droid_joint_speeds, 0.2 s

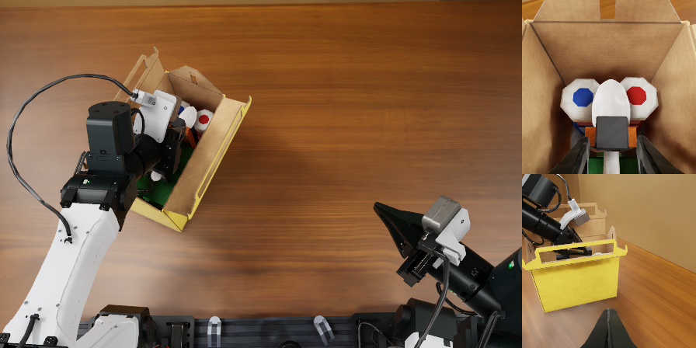R joints -16 22 46 -41 -59 -18, 163 -141 338, 69 70 -17, 71 -70 2, 0. L joints -3 73 47 -17 15 13, 357 178 177, 68 -33 -65, -42 -91 1, 32. Camera 28 21 917, 31 0 -95, -1 -100 0

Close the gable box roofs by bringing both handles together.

[0.00, 0.00, 0.00, 0.00, 0.00, 0.00, 1.00, -0.07, -0.08, 0.55, -0.61, -0.01, -0.03, 0.67]
